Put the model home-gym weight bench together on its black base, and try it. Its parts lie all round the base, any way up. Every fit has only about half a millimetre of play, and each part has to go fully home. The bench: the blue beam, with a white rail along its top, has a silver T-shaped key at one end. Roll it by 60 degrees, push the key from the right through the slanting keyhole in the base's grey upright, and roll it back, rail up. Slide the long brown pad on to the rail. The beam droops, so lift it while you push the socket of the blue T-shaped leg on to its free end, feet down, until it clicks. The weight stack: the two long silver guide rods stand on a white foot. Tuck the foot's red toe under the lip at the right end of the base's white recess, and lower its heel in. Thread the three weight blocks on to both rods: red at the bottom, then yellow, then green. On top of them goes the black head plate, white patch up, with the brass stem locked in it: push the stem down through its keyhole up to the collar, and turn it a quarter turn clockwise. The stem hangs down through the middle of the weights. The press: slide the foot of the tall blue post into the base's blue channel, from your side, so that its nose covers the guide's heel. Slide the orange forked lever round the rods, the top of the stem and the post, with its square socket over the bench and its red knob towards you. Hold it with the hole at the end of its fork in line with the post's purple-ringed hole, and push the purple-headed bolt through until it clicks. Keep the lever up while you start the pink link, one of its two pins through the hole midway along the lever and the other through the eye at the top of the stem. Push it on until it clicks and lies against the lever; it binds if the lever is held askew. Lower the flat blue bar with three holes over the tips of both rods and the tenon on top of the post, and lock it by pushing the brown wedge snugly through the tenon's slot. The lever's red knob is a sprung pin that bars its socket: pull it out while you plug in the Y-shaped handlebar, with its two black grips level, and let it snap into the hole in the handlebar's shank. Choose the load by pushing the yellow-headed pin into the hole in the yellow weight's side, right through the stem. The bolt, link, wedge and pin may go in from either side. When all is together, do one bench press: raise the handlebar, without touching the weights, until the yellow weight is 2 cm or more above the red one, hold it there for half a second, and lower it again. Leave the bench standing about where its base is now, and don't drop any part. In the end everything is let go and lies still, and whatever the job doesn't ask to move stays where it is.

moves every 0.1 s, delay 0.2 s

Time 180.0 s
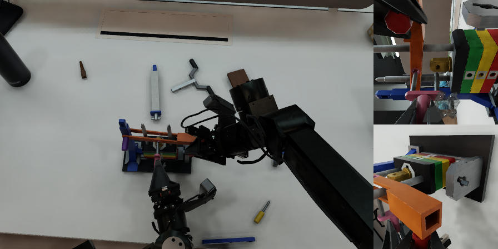C566 R501663312430571504571570496014 L485664307473500596499600500012

hold
hold
hold
hold
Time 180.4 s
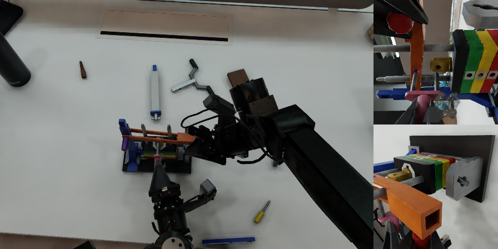C566 R501663312430571504571570496014 L485664307473500596500600500012

R500501500500500501490 L499500502499501503490
R500501501500500502490 L499499504498502505490
L499499504498501504490
L499498502
L499498501
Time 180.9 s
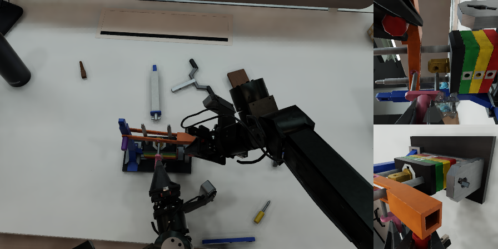C566 R501663312429570504570571497014 L485664308475501597496600498012

L499498501
L499498501
L499498501
hold
